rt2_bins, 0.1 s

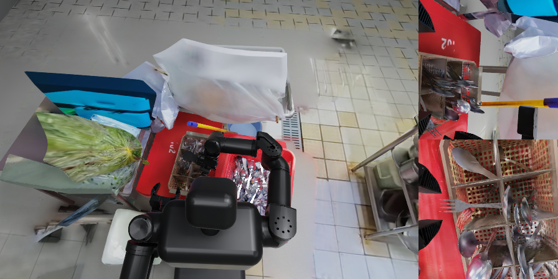R 363 36 194, 14 5 -99, 94 -31 12, 35. L 262 222 251, 95 -16 -28, -16 -99 2, 94. Camera -113 2 1386, 50 2 -87, 4 -100 0

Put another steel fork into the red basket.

0 130 128 121 128 128 128 158 128 128 128 128 128 128 0
